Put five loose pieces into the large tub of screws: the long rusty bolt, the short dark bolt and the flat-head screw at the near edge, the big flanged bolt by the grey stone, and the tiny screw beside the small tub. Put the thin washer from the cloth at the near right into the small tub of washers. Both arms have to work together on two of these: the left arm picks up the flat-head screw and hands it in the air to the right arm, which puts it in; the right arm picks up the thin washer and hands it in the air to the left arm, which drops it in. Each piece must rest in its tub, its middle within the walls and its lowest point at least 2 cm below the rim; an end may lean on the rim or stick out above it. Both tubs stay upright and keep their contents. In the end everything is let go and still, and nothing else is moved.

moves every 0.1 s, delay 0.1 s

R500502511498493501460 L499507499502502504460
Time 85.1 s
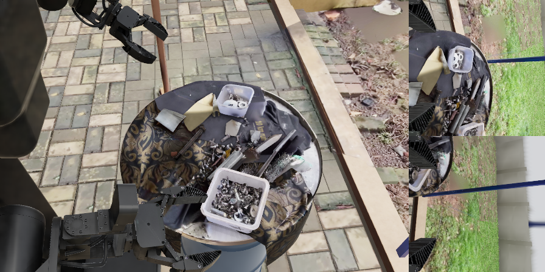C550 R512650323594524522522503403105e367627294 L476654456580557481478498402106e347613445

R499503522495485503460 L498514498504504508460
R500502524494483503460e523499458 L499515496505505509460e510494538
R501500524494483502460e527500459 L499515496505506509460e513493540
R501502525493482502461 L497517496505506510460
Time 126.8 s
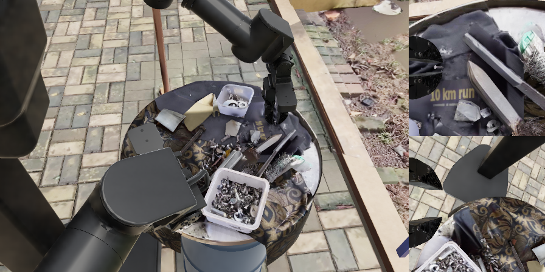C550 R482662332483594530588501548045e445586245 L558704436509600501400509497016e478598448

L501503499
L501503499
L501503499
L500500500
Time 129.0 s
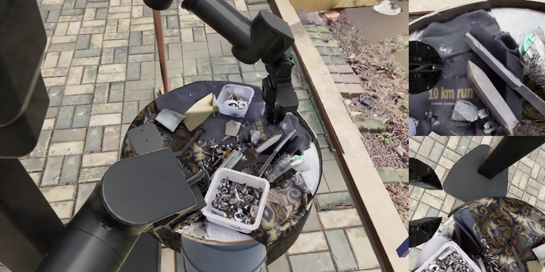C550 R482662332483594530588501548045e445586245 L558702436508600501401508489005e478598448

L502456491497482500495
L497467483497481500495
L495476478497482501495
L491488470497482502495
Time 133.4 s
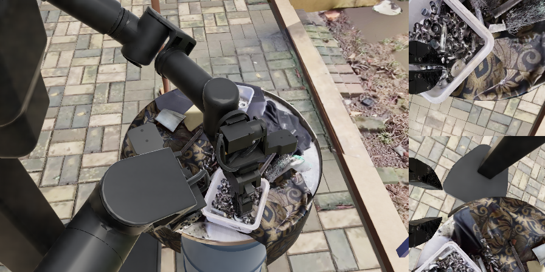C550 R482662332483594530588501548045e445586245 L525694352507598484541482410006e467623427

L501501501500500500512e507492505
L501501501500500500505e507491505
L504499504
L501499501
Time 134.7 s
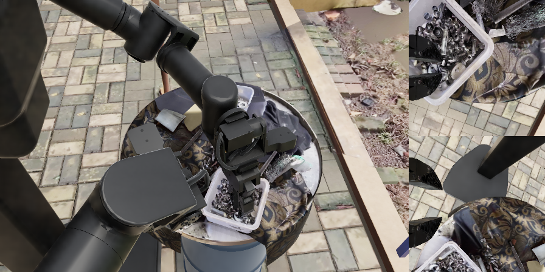C550 R482662332483594530588501548045e445586245 L524691353507599486543484411019e468621430

L488483525501492501509e498498531
L485492527501492502507e499496531
L486496528502494501500
L484499529502495501500
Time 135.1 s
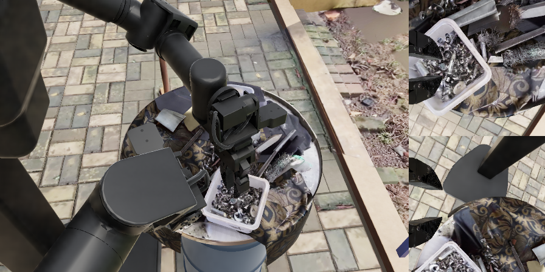C550 R482662332483594530588501548045e445586245 L520684363507599488554487417027e467621441

L482503532502494502500
L489501518501496501500e498493521
L489501518501496501500e500489522
L487500528502495500500
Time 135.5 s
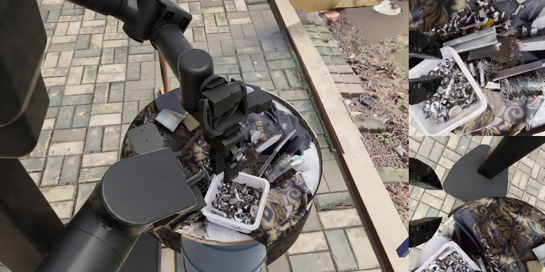C550 R482662332483594530588501548045e445586245 L514685373505599491560489421027e464621451

L484502534502494501500
L488502519501496502500
L489501518501496501500e498489518
L486501526501494501500e495486525
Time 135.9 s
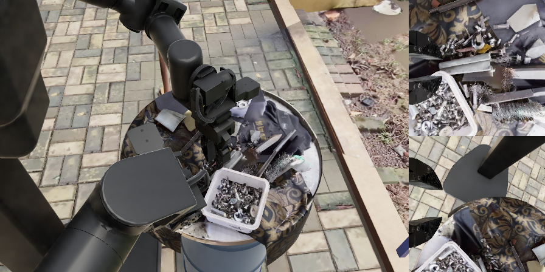C550 R482662332483594530588501548045e445586245 L509685383504600493566492425027e461619460

L484501535503494501500
L489501519501497501500
L488502518501497501500
L485502526501494501500e492486522
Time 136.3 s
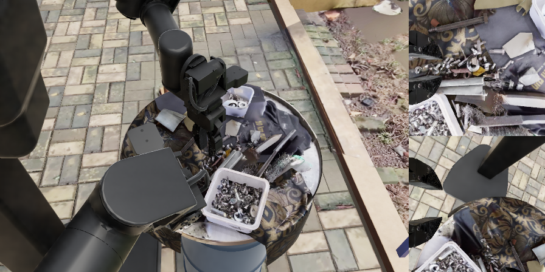C550 R482662332483594530588501548045e445586245 L504686394504600496571494430027e458615469

L483502533502493502500e490482526
L490500521502497501500
L490502519501496501500
L486504526502493501500
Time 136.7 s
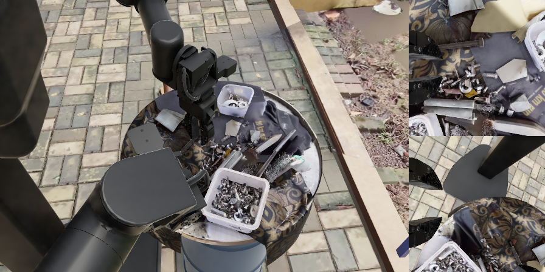C550 R482662332483594530588501548045e445586245 L499686403502600498576497435027e454611476

L485505529502492502500e490486518
L489503516501496502500e498485512
L497509509
L498515504
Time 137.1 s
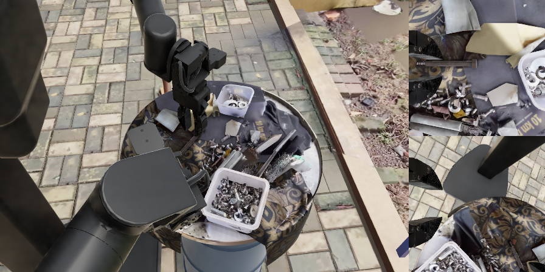C550 R482662332483594530588501548045e445586245 L494688413500600500581500442027e451607482

L496517505
L497514504
L498512504e503495501
L498510503e505493501
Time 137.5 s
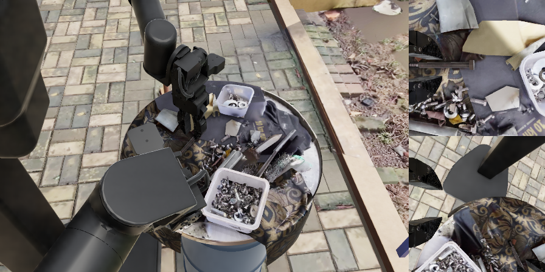C550 R482662332483594530588501548045e445586245 L493694414500600500581500442027e450608482

L500507504
L501506503
L500505502
L499506501
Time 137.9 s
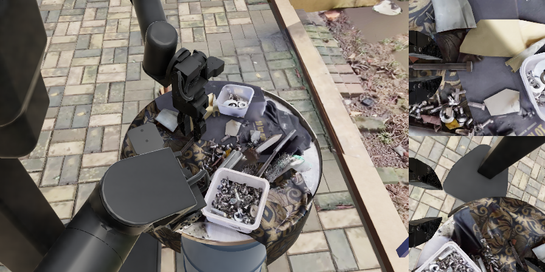C550 R482662332483594530588501548045e445586245 L493696415500600500581500442027e451607482

L498507501
L498505501
L499503500e504496500
Le504495500
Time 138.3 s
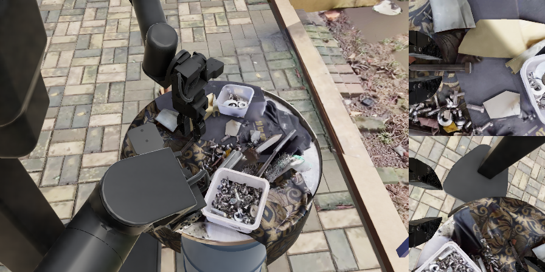C550 R482662332483594530588501548045e445586245 L493698415500600500582500442027e451607482

hold
hold
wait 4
L500504500
L500508500
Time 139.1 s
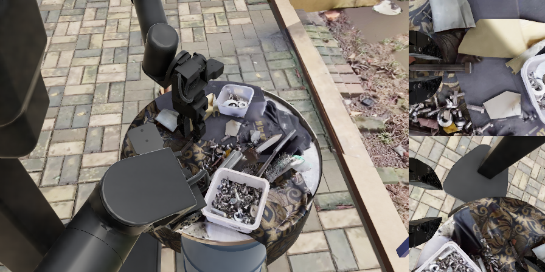C550 R482662332483594530588501548045e445586245 L493699415500600500581500442027e452606482

L498509500
L498508500
L499507499
L499506500
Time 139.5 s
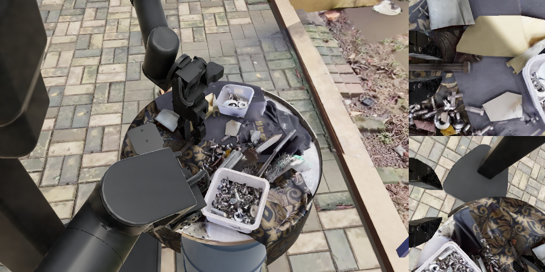C550 R482662332483594530588501548045e445586245 L493702415500600500582500442027e452607481

L499506500
L499506500
L499505500
L499503500500500500472
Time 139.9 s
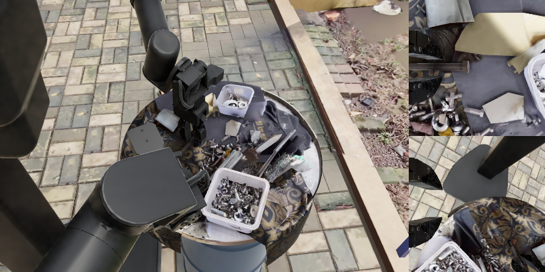C550 R482662332483594530588501548045e445586245 L493704415500600500582500442027e452608480

L499501500500500500472
L499501500500500500482
L499500500500500500489
L499500500500500500489
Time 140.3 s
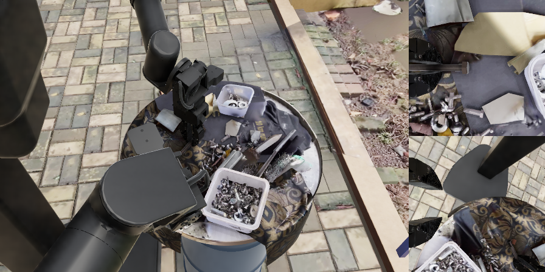C550 R482662332483594530588501548045e445586245 L493704415500600500582500442012e452607481

L499500500500500500489
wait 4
L500485500499503499490
L500470500498506499490
L508456492498508497490
L514449485497509496490
L519464475497510496490
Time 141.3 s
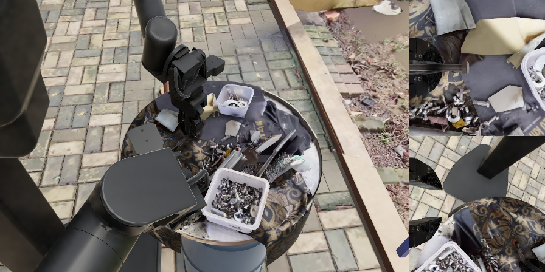C550 R482662332483594530588501548045e445586245 L492692413501600498576498435012e452603483

L523482472497509497490
L521491468497509498490
L523492469498507497490
L522494468498507497490
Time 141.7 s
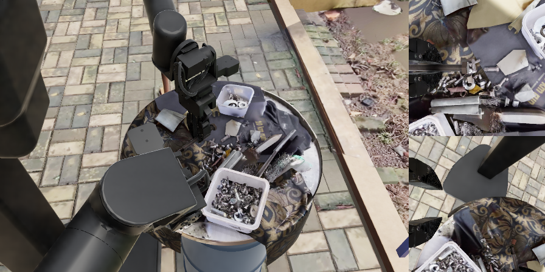C550 R482662332483594530588501548045e445586245 L500685402504600494566493426012e458602478

L522495468498507498490
L516496480499503498490
L517496479499503498490
L519497473498506499490
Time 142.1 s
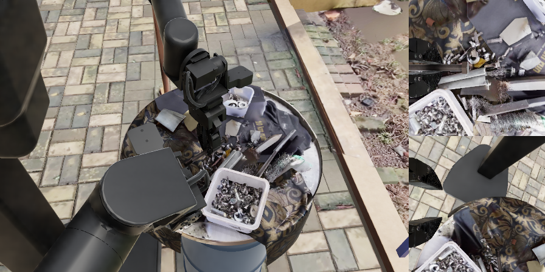C550 R482662332483594530588501548045e445586245 L506684391505600491560490421012e465602470

L521495467498507498490
L516495480499503498490
L516495479498504498490
L520496474498505498490
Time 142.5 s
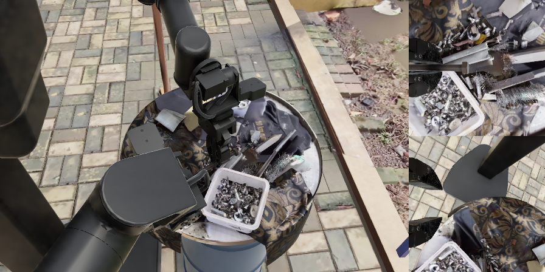C550 R482662332483594530588501548045e445586245 L512684381506599489553488416012e470603462

L522494467498506498490
L515495479499504498490
L516498480499504498490
L519502474498506498490
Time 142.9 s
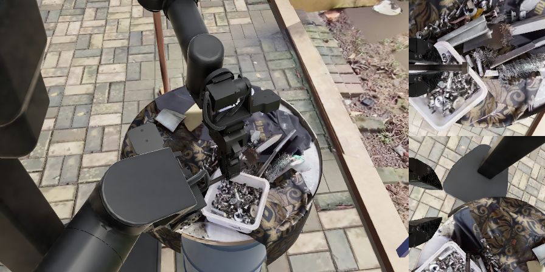C550 R482662332483594530588501548045e445586245 L518683371507599487547485413012e475602453

L519502470498506498490
L512501484
L506509495
L503516499
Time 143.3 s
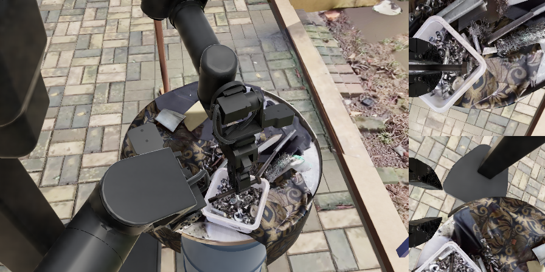C550 R482662332483594530588501548045e445586245 L524685362508598484541482410012e477603444

L500518499e496513494
L500514498e496513494
L501510498
L502507498
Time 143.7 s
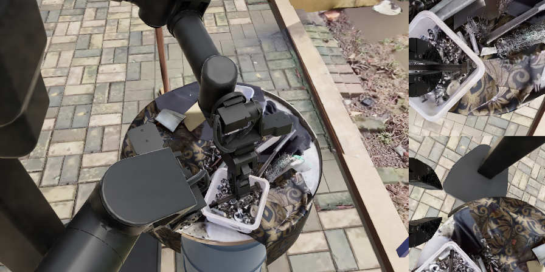C550 R482662332483594530588501548045e445586245 L524692362508599485541483410012e476606442

L502506498
L501505498
L501505499
L501504499
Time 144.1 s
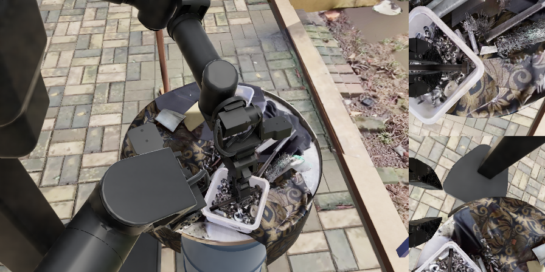C550 R482662332483594530588501548045e445586245 L524694362508598484541482410012e476608441

L500504499
L500503499500500500517
L501502499500500500517
L501501499500500500514
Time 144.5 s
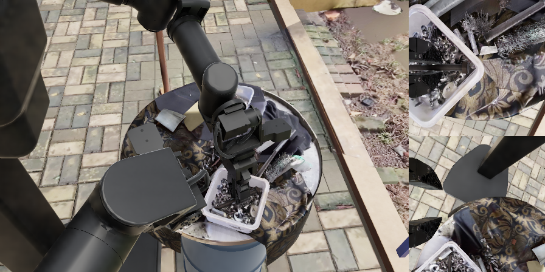C550 R482662332483594530588501548045e445586245 L524696362508598484541483411017e476608441

L501500499500500500506
hold
hold
hold
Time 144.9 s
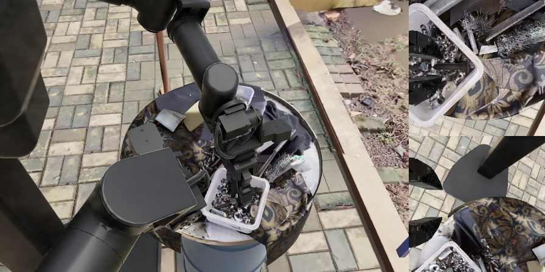C550 R482662332483594530588501548045e445586245 L524696361508598484541483410027e476608441

hold
L500487501499499500500
L499474503498497499500
L505468517496495497500
L507469529495494497500
L510483537497493498500
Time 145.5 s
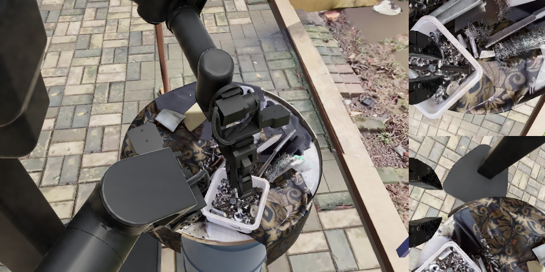C550 R482662332483594530588501548045e445586245 L524689364510598482544479412027e475606447

L509494534497495498500
L508501532498496499500e486505525
L507502533498496499500e484506523
L508502533497495499500
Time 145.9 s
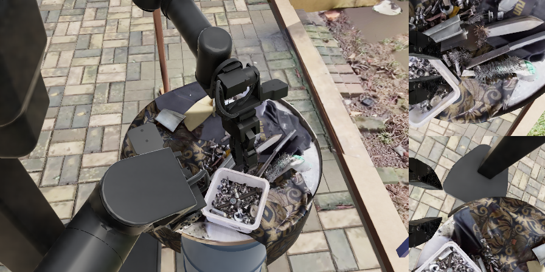C550 R482662332483594530588501548045e445586245 L528685380514597479550474417027e469605461

L508501534498495499500
L508501533498496499500
L508501533497496498500
L508502534498495499500
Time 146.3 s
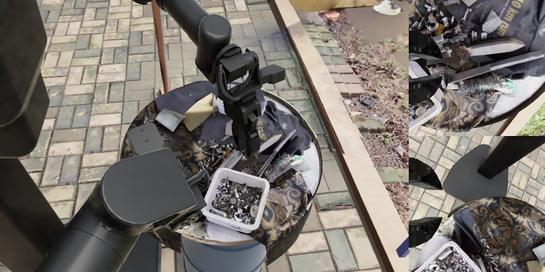C550 R482662332483594530588501548045e445586245 L532686394518596476555470422027e464605470

L508503534498495499500e484503516
L509503533497495498500e483505515
L507505532497495499500
L504503520498497499500
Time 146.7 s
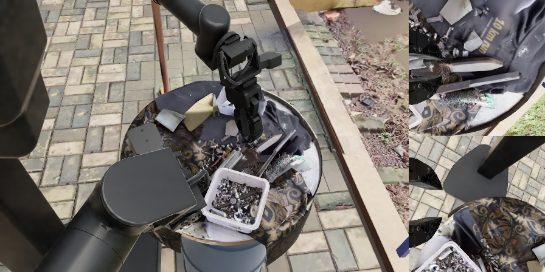C550 R482662332483594530588501548045e445586245 L535687407521594474559466426027e458606476

L503508511
L502513506
L500515506
L499513503
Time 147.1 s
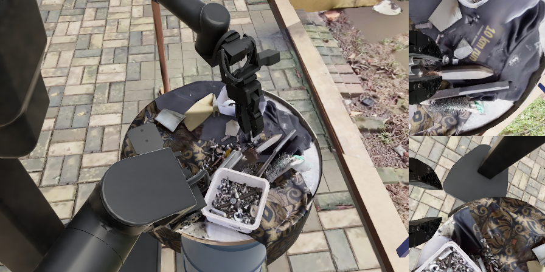C550 R482662332483594530588501548045e445586245 L536690411523594473560465428027e457606477

L500511503
L500508503
L499507502
L499506502
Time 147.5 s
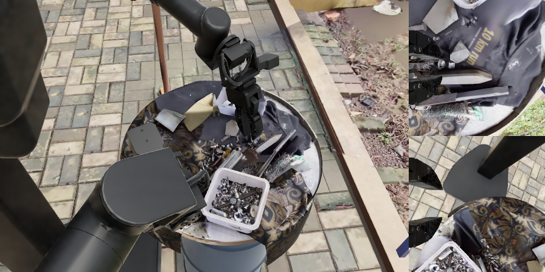C550 R482662332483594530588501548045e445586245 L536694413523594473560465428027e457607477

L499506501
L500506502
L500506501
L500504501
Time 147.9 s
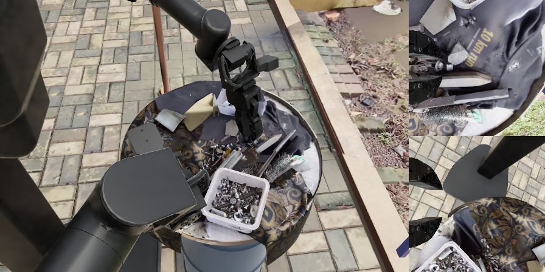C550 R482662332483594530588501548045e445586245 L536696413523594473560465428027e457607476

L499502501
hold
hold
L500503500
L500505500
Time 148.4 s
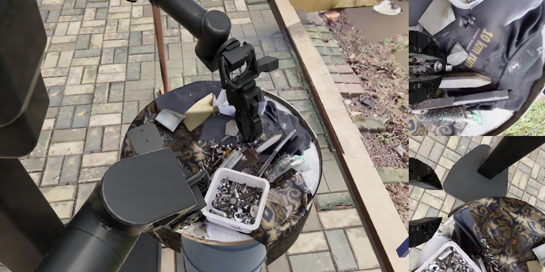C550 R482662332483594530588501548045e445586245 L537697413523594473560465428027e457608476

L500506499
L500506499
L500506498
L500506499
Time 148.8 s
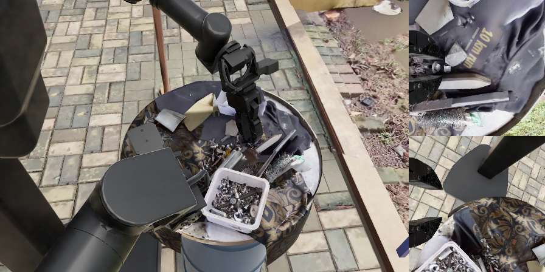C550 R482662332483594530588501548045e445586245 L537699413523594473560465428027e457608475

L500506499
L501505499501499501500
L500504499
L500503499
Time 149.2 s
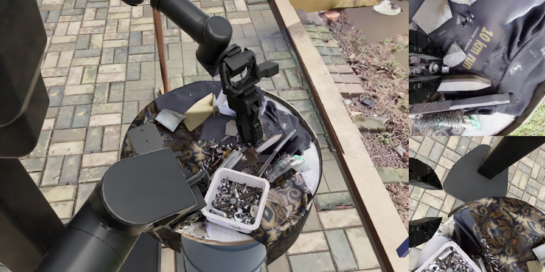C550 R482662332483594530588501548045e445586245 L537701412522594474560466428027e458609474

L500504500
L500504499
L500504499
L501504499
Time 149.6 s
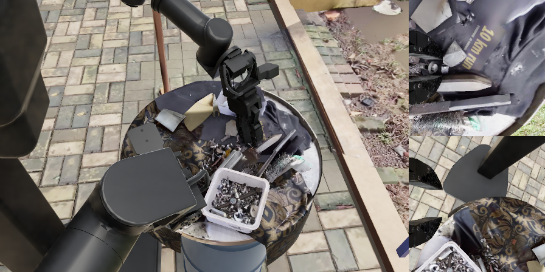C550 R482662332483594530588501548045e445586245 L537702412522594474561466428027e458610473

L501504499
L500503499500500500473
L499502500500500500473
L499501500500500500479
